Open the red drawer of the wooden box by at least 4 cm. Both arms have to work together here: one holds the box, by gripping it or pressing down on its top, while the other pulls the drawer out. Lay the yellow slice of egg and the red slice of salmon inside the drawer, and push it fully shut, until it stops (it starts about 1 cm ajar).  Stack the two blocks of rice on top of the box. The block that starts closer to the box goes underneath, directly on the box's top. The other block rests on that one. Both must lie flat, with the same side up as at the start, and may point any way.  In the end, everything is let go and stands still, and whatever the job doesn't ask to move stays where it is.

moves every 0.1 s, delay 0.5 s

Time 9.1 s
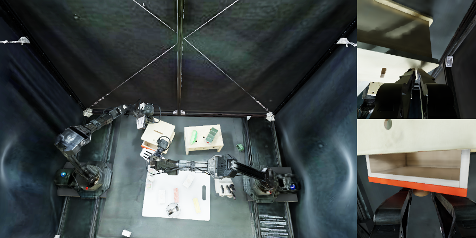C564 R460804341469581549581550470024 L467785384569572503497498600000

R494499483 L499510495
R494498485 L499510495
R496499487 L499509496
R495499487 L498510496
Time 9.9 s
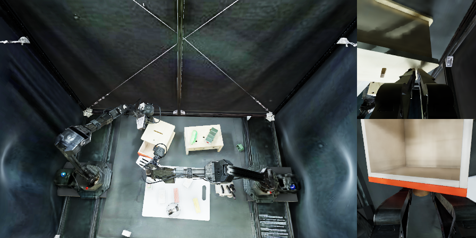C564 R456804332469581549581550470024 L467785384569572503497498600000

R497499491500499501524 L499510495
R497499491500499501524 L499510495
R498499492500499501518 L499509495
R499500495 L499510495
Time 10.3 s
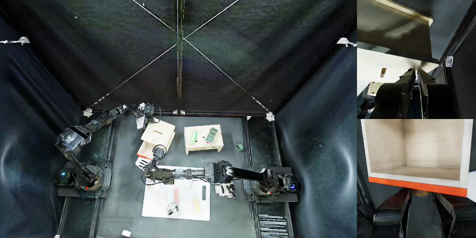C564 R455804330469581549581550469024 L467785384569572503497498600000

L499510495
L498510495
L499510495
L499510495
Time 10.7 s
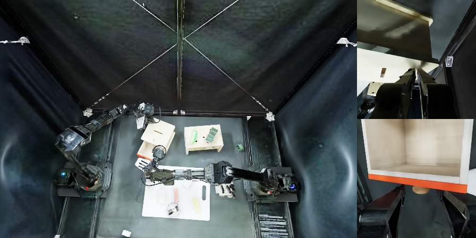C564 R455804329468581549581550470045 L467785384569572503497498600000

L499510494
L499510495
L499510495
L499510495
L499510495
L499510495
L499509496
L498510496
L499510495
L499510495
L499510495
L499510496
L499509495
L499510495
L499510495
L498510495
L498510496
L499509495
R502492493 L499510495
R503483486 L499510495
R513478476500497498500 L499510495
R521477469500494496500 L499510495
R525480468500493495500 L499510495
R528485470500493494500 L499509496
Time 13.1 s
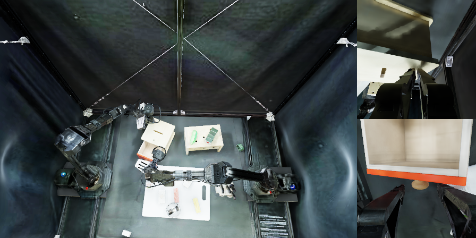C564 R455804328468581549581550471047 L467785384569572503497498600000

R531490472501492494500 L499510495
R533492473501492494500 L498510496
R524494479500493496500 L499510495
R524495479500493495500 L499510495
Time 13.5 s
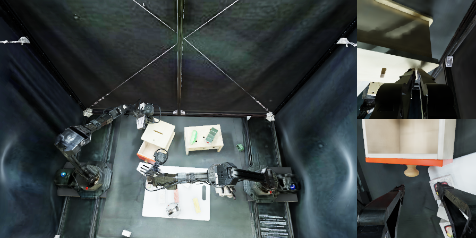C564 R460799321470582548584547473047 L467785384569572503497498600000

R529497478501493494500 L499510495
R533498473501492493500 L499510495
R524498477500493495500 L499510495
R525498477500494495500 L499510495
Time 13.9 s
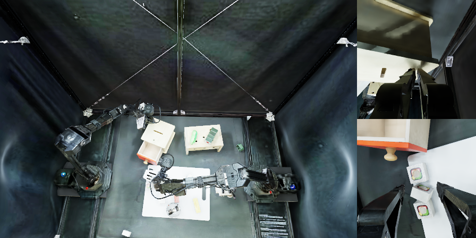C564 R470796312472584546589541480047 L467785384569572503497498600000

R529500477501494494500 L499510495
R534501473501492493500 L499510495
R525501477501493494500 L498510496
R526502478500494494500 L499510495
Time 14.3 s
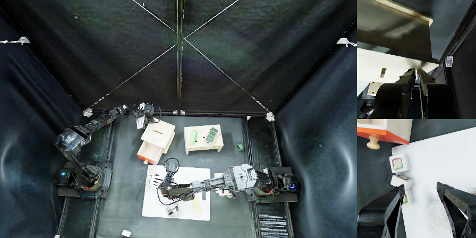C564 R479795306474585545592536486047 L467785384569572503497498600000

R530503478501494493500 L499510495
R534504474501493492500 L499510495
R526504477501493494500 L499510495
R527504478500494493500 L499510495
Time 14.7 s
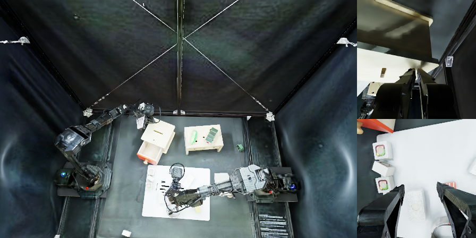C564 R488794298476587544595530493047 L467785384569572503497498600000

R530505477500494492500 L499509496
R534505474501493492500 L498510495
R527505478501494494500 L499510495
R526506478501493494500 L499510495
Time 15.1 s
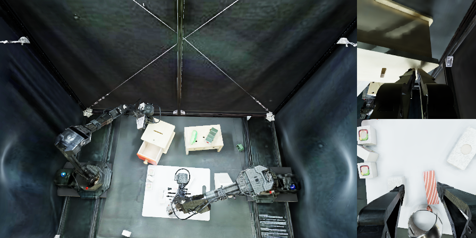C564 R498794289479588542597523501047 L467785384569572503497498600000

R529507477501493492500 L499510495
R533507474501493492500 L499510495
R527507478501494493500 L499509495
R523507482501495494500 L499510495
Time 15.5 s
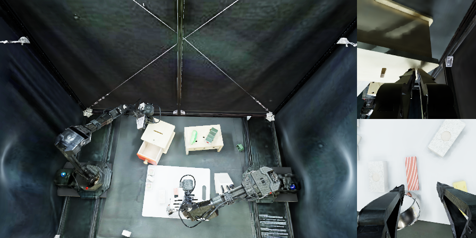C564 R507794281482589541598516508047 L467785384569572503497498600000

R521509485501496494500 L498510496
R520510487501496494500 L499510495
R518509487501496495500 L499510495
R515508489501497496500 L499510495
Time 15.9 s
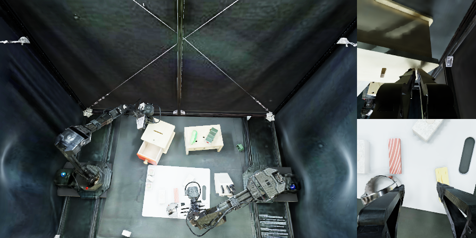C564 R516795273484590540598510516047 L467785384569572503497498600000

R513507492501497496500 L499510495
R511506493501498497500 L499510495
R509507495501498497500 L498510495
R508506496501499497500 L498510496
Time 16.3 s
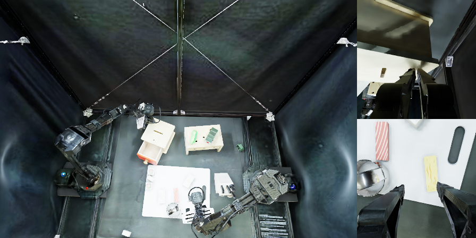C564 R522797268487591539598505520047 L467785384569572503497498600000

R507508497 L499510495
R507510498 L499509496
R507511499 L499510495
R506510499 L499510495
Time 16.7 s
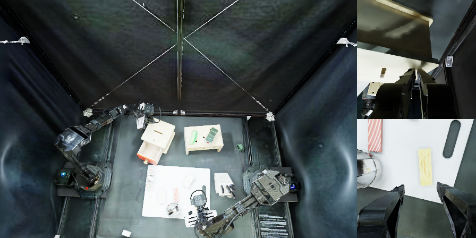C564 R525798265488591539597503523047 L467785384569572503497498600000

R504508499 L499510495
R504507499 L499510495
R504507499 L498510496
R503507499 L499510495
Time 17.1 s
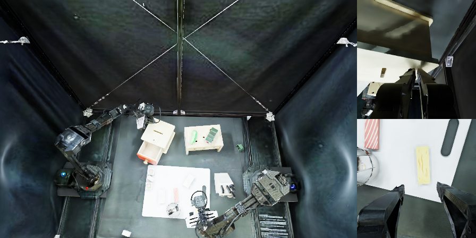C564 R526798265488591539597502524047 L467785384569572503497498600000

R504507499 L499509495
R503506500 L499510495
R502504500 L499510495
R501502500 L499510495
L499510495
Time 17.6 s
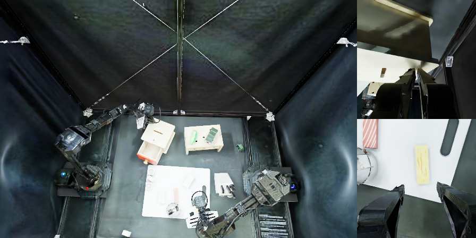C564 R527799264489591539597502524047 L467785384569572503497498600000

L499510495
L499510495
L499510495
R499511506500498500500 L499510495
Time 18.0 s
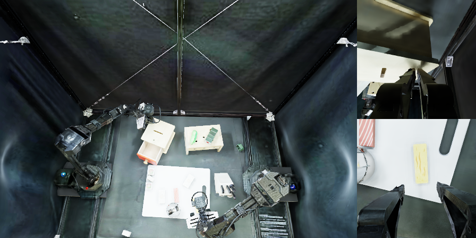C564 R527800264490591540597501524047 L467785384569572503497498600000

R499523513 L499510495
R497530517 L499510495
R495531520500499501500 L499510495
R496526519 L499509496
R496521515 L499510495
R497511509 L499510495
